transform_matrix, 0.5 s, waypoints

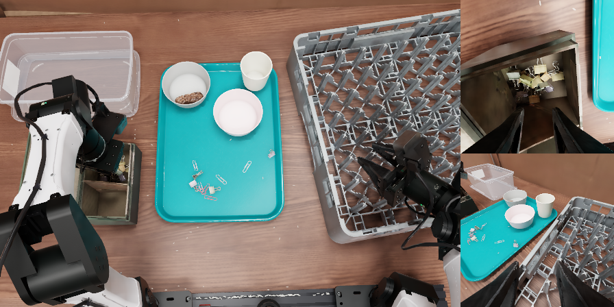R 272 -206 204, 69 60 -40, 65 -76 -2, 39. L 299 327 101, -5 -1 -100, -26 -96 2, 31. Camera 61 61 906, 30 0 -95, -3 -100 -1
right matrix: 0.313 0.650 0.692 0.272 0.250 -0.760 0.600 -0.206 0.916 -0.015 -0.400 0.204; gripper: 0.039
left matrix: 0.963 -0.263 -0.055 0.299 -0.264 -0.964 -0.010 0.327 -0.050 0.025 -0.998 0.101; gripper: 0.031

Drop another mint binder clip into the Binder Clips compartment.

right matrix: 0.313 0.650 0.692 0.272 0.250 -0.759 0.601 -0.206 0.916 -0.015 -0.400 0.204; gripper: 0.040
left matrix: 0.847 -0.532 -0.018 0.294 -0.532 -0.847 0.003 0.267 -0.017 0.007 -1.000 0.122; gripper: 0.032
